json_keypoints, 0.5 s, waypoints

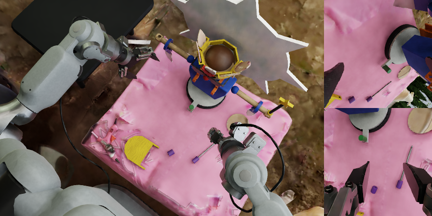R 421 -11 214, 29 33 -90, 10 -94 -32, 48. L 463 313 165, 33 -45 -83, 80 -33 50, 100. Camera 158 -1 1275, 20 16 -97, 64 -77 0
{"right": {"points": [386.1, -51.3, 321.4, 417.8, 20.7, 224.7, 424.9, -42.9, 203.2]}, "left": {"points": [422.7, 366.7, 264.3, 510.9, 293.2, 194.9, 414.9, 332.2, 134.9]}}

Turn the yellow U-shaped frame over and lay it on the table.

{"right": {"points": [386.1, -51.3, 321.3, 417.8, 20.9, 224.7, 424.8, -43.1, 203.0]}, "left": {"points": [311.1, 270.0, 215.3, 368.6, 194.5, 120.2, 308.2, 291.7, 82.9]}}
